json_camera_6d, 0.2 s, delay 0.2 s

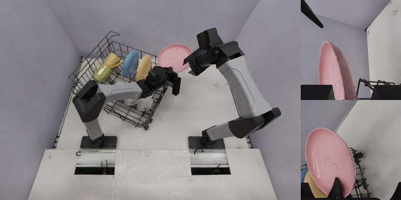R 179 -156 710, -7 -14 99, 60 78 15, 44. L 111 -174 815, 72 -46 52, 2 76 65, 13. Camera 855, 0 -49 -87
{"right": {"position": [0.179, -0.156, 0.710], "rotation": [0.796, -0.605, -0.030, 0.601, 0.784, 0.152], "gripper": 0.044}, "left": {"position": [0.111, -0.174, 0.815], "rotation": [0.695, 0.454, -0.557, 0.023, 0.761, 0.648], "gripper": 0.013}}

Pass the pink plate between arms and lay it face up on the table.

{"right": {"position": [0.179, -0.154, 0.721], "rotation": [0.800, -0.600, -0.024, 0.598, 0.792, 0.126], "gripper": 0.044}, "left": {"position": [0.108, -0.170, 0.819], "rotation": [0.701, 0.464, -0.541, 0.002, 0.758, 0.652], "gripper": 0.000}}
